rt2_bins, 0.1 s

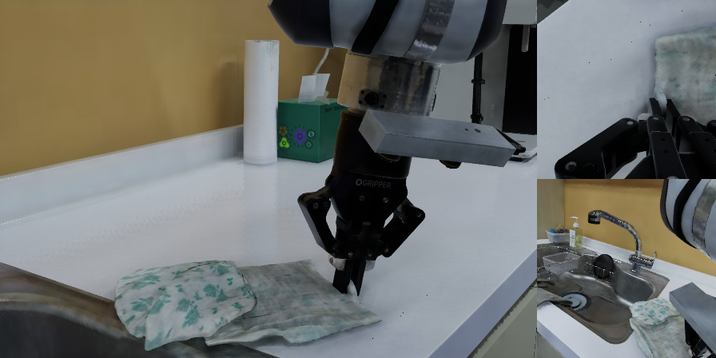R 368 -241 18, 11 13 -98, 56 81 17, 9. Camera 56 334 281, 56 -79 -24, -81 -58 0

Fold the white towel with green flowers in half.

0 129 118 135 125 130 128 255
